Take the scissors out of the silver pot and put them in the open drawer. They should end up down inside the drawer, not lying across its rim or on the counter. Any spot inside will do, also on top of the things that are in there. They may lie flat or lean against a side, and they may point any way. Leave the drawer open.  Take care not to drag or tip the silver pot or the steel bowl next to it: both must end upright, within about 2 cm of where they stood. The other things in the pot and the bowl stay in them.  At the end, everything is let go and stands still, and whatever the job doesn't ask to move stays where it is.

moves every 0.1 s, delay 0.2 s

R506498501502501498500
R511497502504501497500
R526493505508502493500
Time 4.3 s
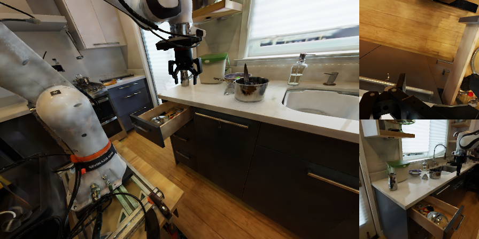C531 R503541389496600496411498546084e407446327

R537490506512504490500
R545488508515504488500
R548488508516504487500
R549489508516504486500
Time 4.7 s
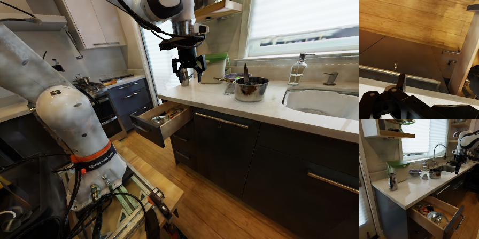C531 R513538391507599507413503550084e407446326

R549491508516503486500
R548493508516503486500
R548494507516503487500
R548495508516503487500
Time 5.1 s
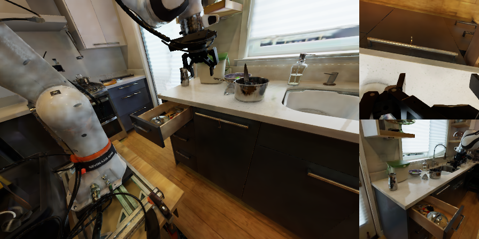C531 R528534394522595523417506555084e410446327

R548495509516503486500
R548496510516503486500
R548497510515503486500
R549499510514504486500
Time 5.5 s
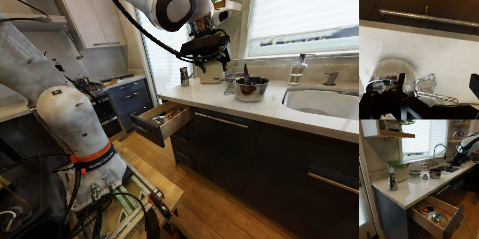C531 R541532396534587536420507559084e414446328

R551499510514504485500
R538499507509502489500
R537500506507502490500
R535499506507502490500
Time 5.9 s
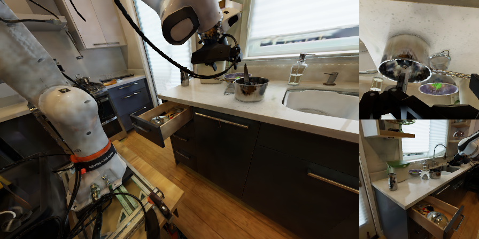C531 R553532398546575547423507564084e421447332

R535499506507502489500
R529499504504502491500
R526500504502502492500
R523500504502501493500
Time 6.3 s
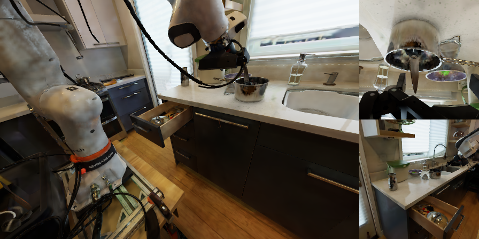C531 R561532400552567553425506566084e426448339

R521501504502501494500
R519501503502500494500
R517501504502500495500
R513499503502499496500
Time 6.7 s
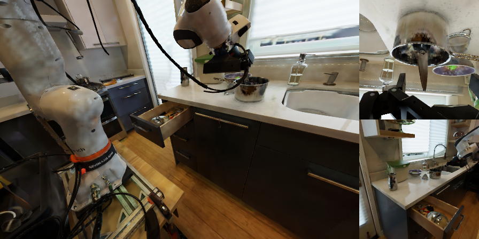C531 R566533401557563553428508569084e429449345

R512499503502499496500
R512500503502499496500
R512500502502499496500
R510500501501499497500
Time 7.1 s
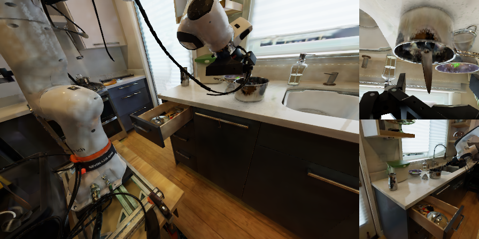C531 R569534402559559554428508569084e431450349

R508499500
R506498500
R505497500
R504497500
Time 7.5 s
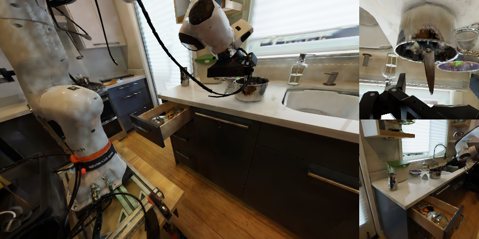C531 R570535402560559554429508570084e431450350

R503497500
R502498500
hold
hold
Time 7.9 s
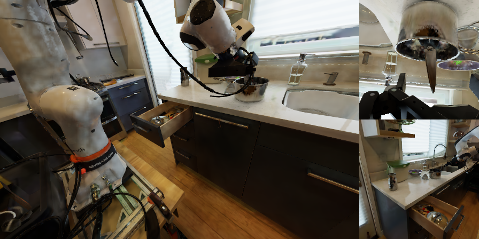C531 R571534402560558555428509569084e432450350

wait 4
R503504503
R507508507
R516517514500502500500
R524524520
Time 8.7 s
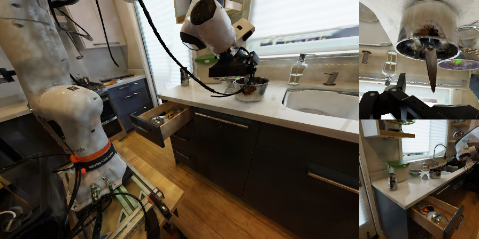C531 R571534403560557556428509569084e433451352

R530531524499503500470
R534535527499504500470
R532531523498503500473
R528526519498502500483
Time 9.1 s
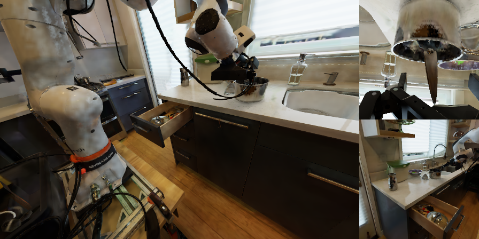C531 R578542410561556555429507571067e438456362

R521517513499502500492
R516509508
R510503504501502500460
R505499502501501500460
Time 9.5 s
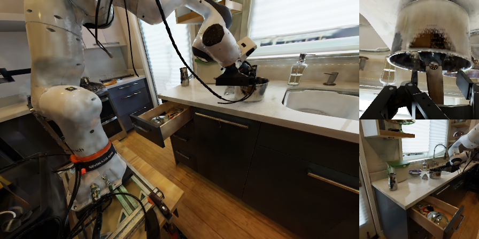C531 R584548414562557554430509571053e442461370

R502498501501501501460
R501499501501501501460
R500499501501501501469
R499500501501501501478
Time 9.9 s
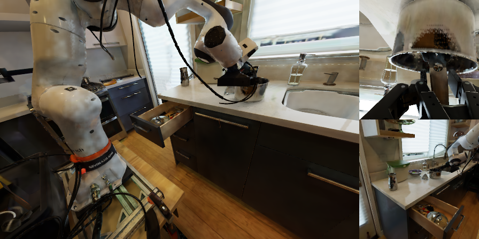C531 R585547414563557553430510571023e443462371

R499500501501501501478
R499500501500500501478
hold
hold
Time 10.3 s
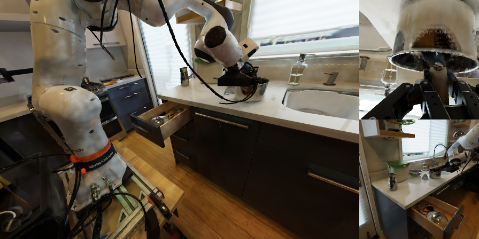C531 R585548414563557554431509572023e443462371

hold
hold
R499493501
R500486501
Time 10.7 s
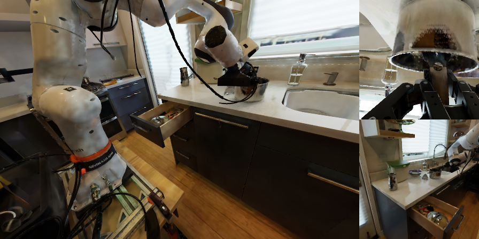C531 R585547414562557554431508572023e444462371

R501471501
R502457501
R501447500
R499442499
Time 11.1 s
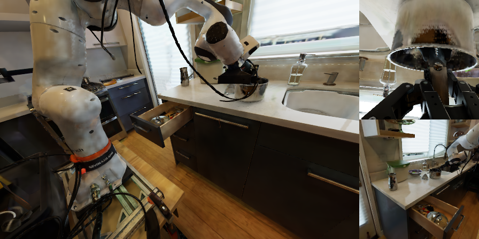C531 R586542416561558553430509571022e442461369

R497443497
R495444495
R494449494
R494452494
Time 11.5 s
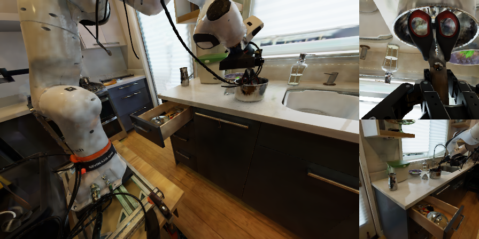C531 R586527416562558554430509571022e440458365

R494467495
R495481495
R496493495
R497500495
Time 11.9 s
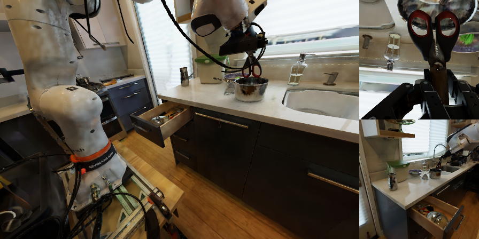C531 R586515416562557554430509571022e437455361

R497502496
R497502496
R497501497
R498500498
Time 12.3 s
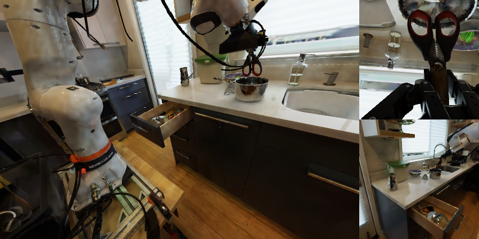C531 R586515415562557554430509571022e436454360

R498499499
R498498500
R499498500
hold
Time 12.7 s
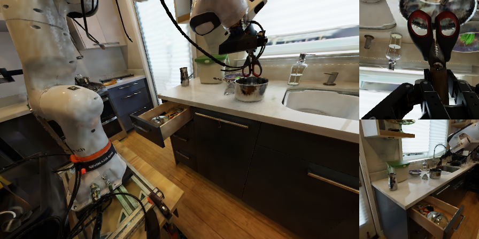C531 R585516415562557553431509572022e436454360

hold
hold
hold
hold
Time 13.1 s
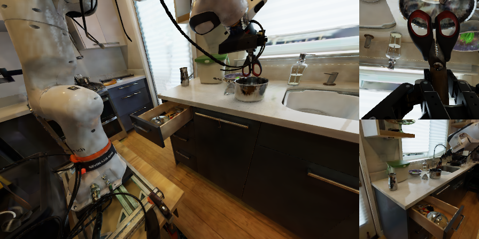C531 R585515414562558553430509571022e435454360

R493499506495498500490
R486496512490496500490
R475493519485493500490
R467491524481491501490
R462493525480489501490
R460495524480489501490
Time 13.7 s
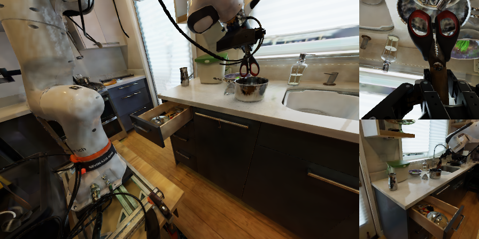C531 R580514419559565548426519564022e433453358

R458499521480488502490
R457503519480488503490
R457505516480487504490
R457506515481487505490
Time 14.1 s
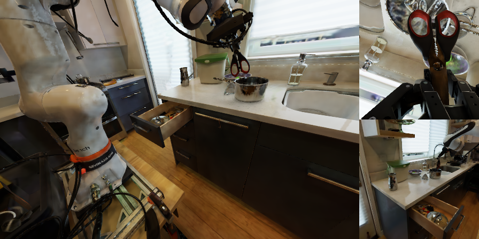C531 R566513429553576538418534546022e429450353

R458507513481487505490
R458508512481487504490
R458509511482487504490
R458510511482487504490
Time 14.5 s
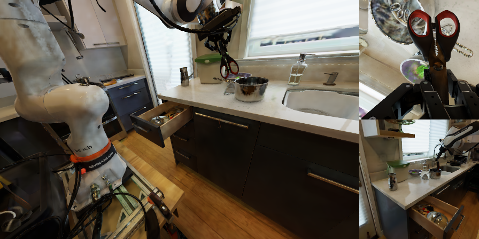C531 R555515433547583530412539528022e427449349

R458511510482487504490
R458513509482487504490
R458514507483487503490
R458515506483487503490
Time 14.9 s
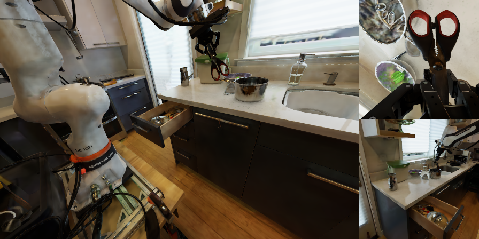C531 R540520439540590519408540505022e426448347

R458516504484486503490
R458517502484486504490
R459518501484485504490
R459519500484484504490
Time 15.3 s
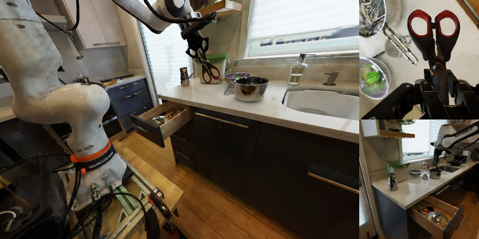C531 R527525442536593510408537486022e424448346

R460519499485484503490
R459520499485484503490
R460521498486484503490
R460521497486484503490
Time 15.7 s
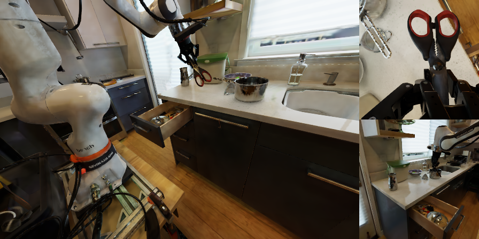C531 R516530444534594503411533469022e423448346

R461521496487484503490
R461522495487484502490
R461523495487484502490
R461523494488485502490
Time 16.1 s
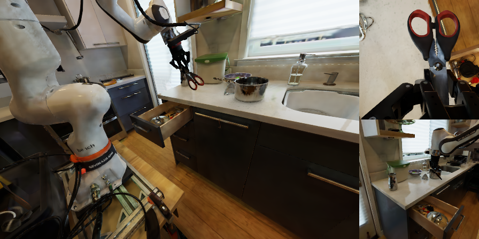C531 R504537445532595498418527450022e422448346

R462524494488485502490
R463524493489485502490
R464525493489484501490
R465525493489484500490
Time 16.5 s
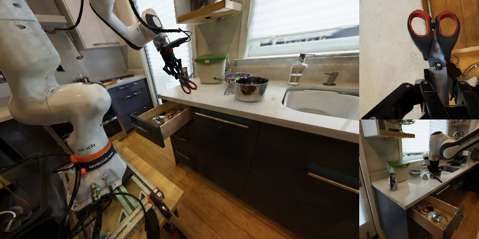C531 R491544446533594493427521435022e421447346

R466526494490484500490
R467527495491484500490
R469529496491484499490
R470530496492484499490
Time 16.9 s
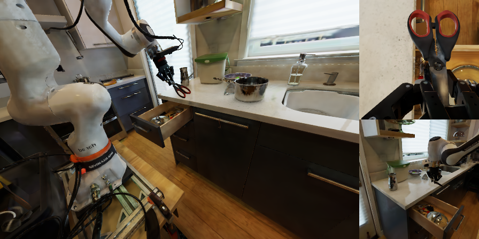C531 R479552446535593490439514422022e420447347

R472532497493485498490
R473534498493485498490
R476536499493485497490
R478538500493485496490
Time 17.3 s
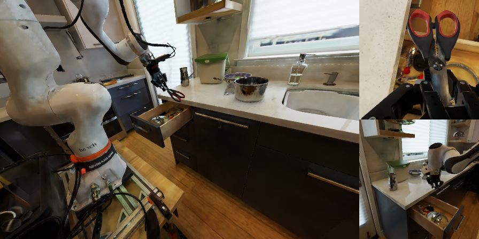C531 R467562446539591490456510411022e418447348

R481541502493485495490
R483543503493485495490
R487545504494486494490
R490547504494487493490
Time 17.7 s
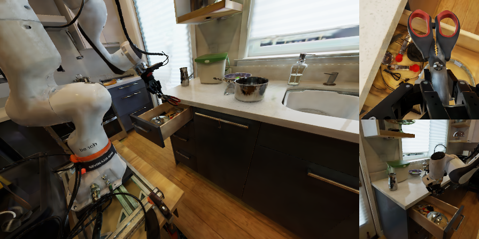C531 R459571446544589493471507404022e416448352

R495549505495488492490
R499551507495489492490
R506552509496489491490
R511552510496489490490
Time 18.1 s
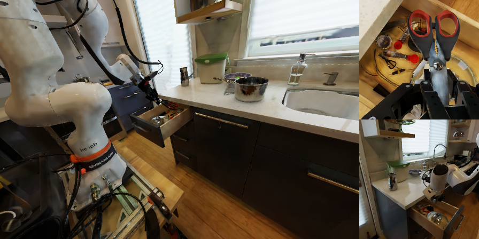C531 R453585448552586499491504400022e413450362

R517550511497490490490
R520546511497492490490
R522537512498494491490
R524530513499498493490
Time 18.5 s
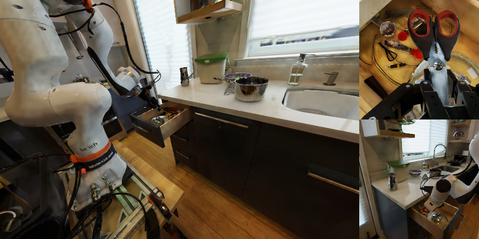C531 R453596449557582504505501400022e410454371

R525525512500501495490
R525521511500502496490
R525518510500503497490
R522514507500504497490
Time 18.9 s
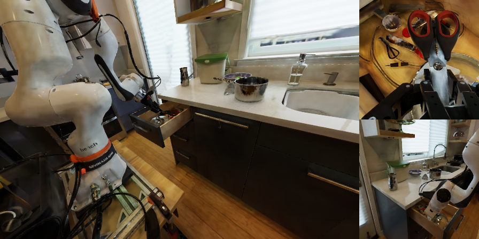C531 R455604452560580506510500400022e408458379

R522512506500504498490
R521512506501504498490
R522512505501504498490
R522512504500504498490
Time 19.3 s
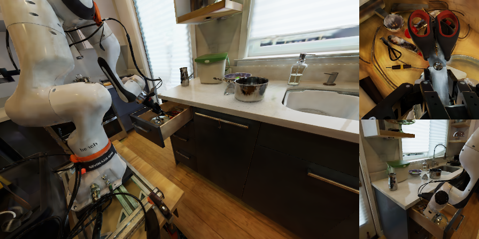C531 R457606453561579506510500401022e407461383

R522512504500504498490
R521511504500504498490
R520509504500504498490
R519508503500504498490
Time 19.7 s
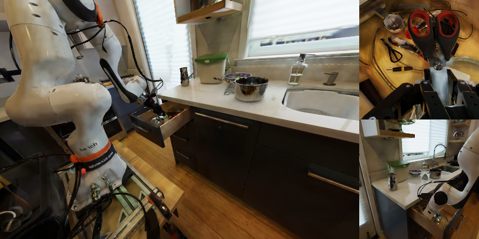C531 R458608454561579506510500400022e407462384

R518507502500504498490
R517506501500504498490
R516506501501504498490
R516506501501504498490
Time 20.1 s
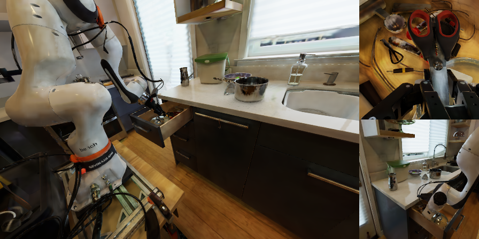C531 R459608454561579506510500400022e407463386

R515505501500503499490
R511504501
R505502501
hold
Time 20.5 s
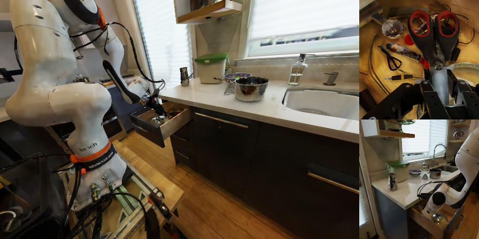C531 R463610454562578504507500400022e408464387

R497500500
R497499500
R497499499
R497499499
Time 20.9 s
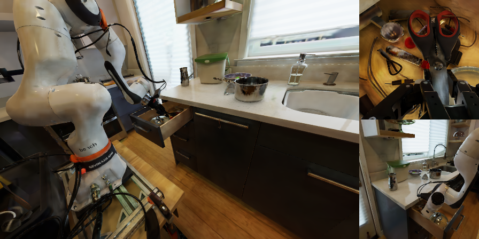C531 R463610455562578504507500400022e408465388

R498499499
R498499499
R498499499
R498499499
R499499499
R499499498
R500499498
R500499498
R500499498
R500499498
R500499498
R500499498500500500526
R500499498500500500526
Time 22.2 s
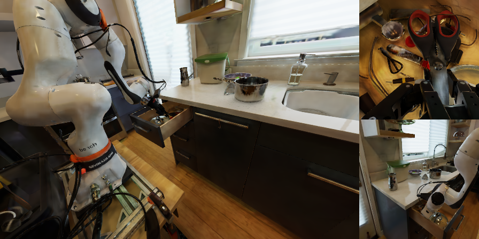C531 R463610455562578504507500400022e408465388

R500498499500500500526
R500498499500500500517
R500499499500500499508
hold
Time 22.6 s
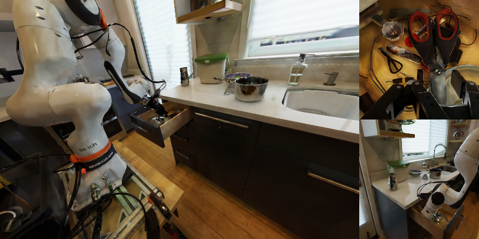C531 R463610455562579504507500400049e408465388

hold
hold
hold
hold
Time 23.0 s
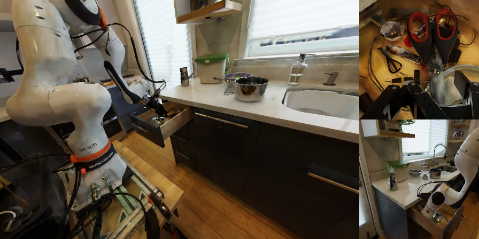C531 R463610454562578504507500400049e408464387

hold
hold
R500493500
R499485499
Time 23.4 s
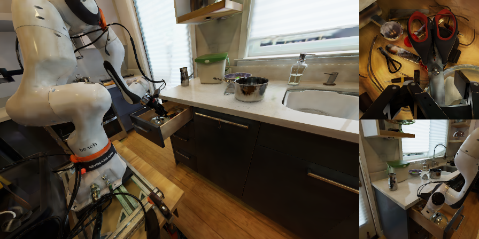C531 R462610454562578504507500400049e408464387

R496471498
R494460496
R491452494500499501536
R489448491499500502536
R488448489499500503533
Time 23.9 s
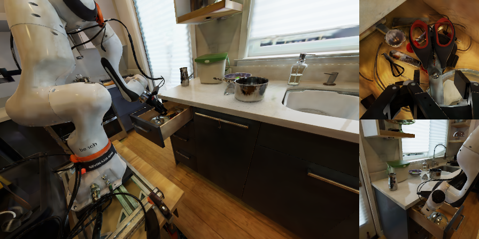C531 R462601455564577505507501400051e409460381

R488448489499500503524
R488449489499500503515
R488450489499500503506
R490466491499500503500
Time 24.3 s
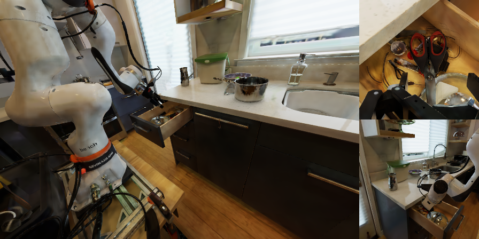C531 R460586454564577505506501400085e411453368

R492481493499499503500
R495494494
R496501495
R497502497
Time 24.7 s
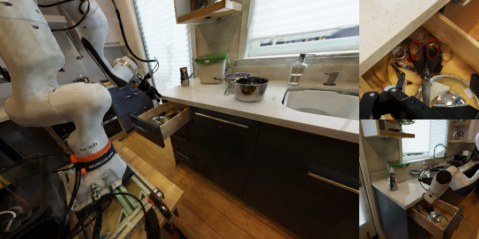C531 R459576452563577505507501400085e413449359

R498502499
R498501501
hold
R499500502
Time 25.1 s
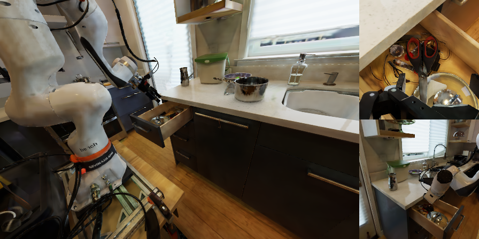C531 R458577451563578504507500400085e413449359

R500499502
R500499502
R500499502
R501499502
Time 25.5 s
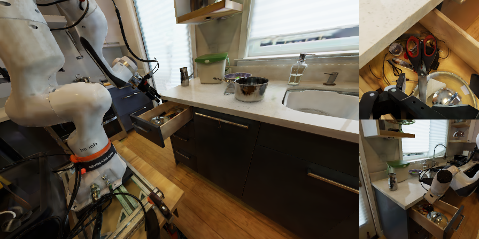C531 R458577451562578504507499400085e413449358

R501500502
hold
hold
hold
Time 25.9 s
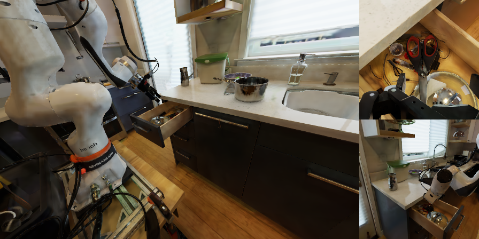C531 R458577451562578504507500400085e413449358

hold
hold
hold
hold
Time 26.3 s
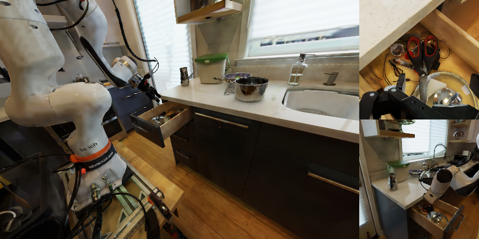C531 R458577451562578504507500400085e413449358

hold
hold
hold
hold
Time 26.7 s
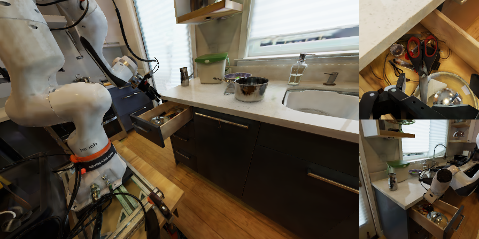C531 R458577451562578504507500400085e413449358

done
